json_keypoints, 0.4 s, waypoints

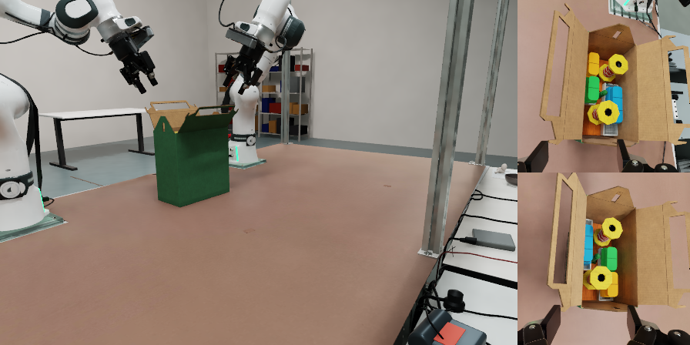R 108 -117 382, 36 31 -88, 93 -7 36, 70. L 298 86 378, -33 -34 -88, -94 3 35, 70. Camera 1120 -907 397, -57 79 -24, 81 58 0
{"right": {"points": [64.2, -154.4, 488.1, 65.8, -114.3, 366.4, 149.2, -120.3, 398.5]}, "left": {"points": [338.0, 127.4, 483.1, 255.6, 87.8, 393.3, 340.0, 84.9, 362.2]}}

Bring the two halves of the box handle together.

{"right": {"points": [-34.7, -143.9, 446.0, 6.1, -102.5, 331.8, 74.7, -107.7, 389.9]}, "left": {"points": [435.0, 111.4, 438.4, 325.7, 75.3, 382.0, 394.4, 70.3, 324.0]}}
